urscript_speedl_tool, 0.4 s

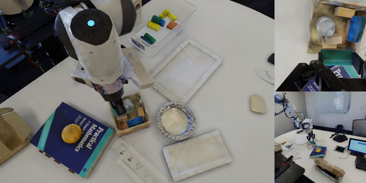R -70 554 225, 3 100 -1, 43 -2 -90, 56. Camera 684, 0 89 45, 100 0 0

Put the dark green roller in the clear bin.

speedl(in_tool([0.000, -0.002, -0.001, 0.01, -0.01, 0.00]), a=5)
rq_move(208)
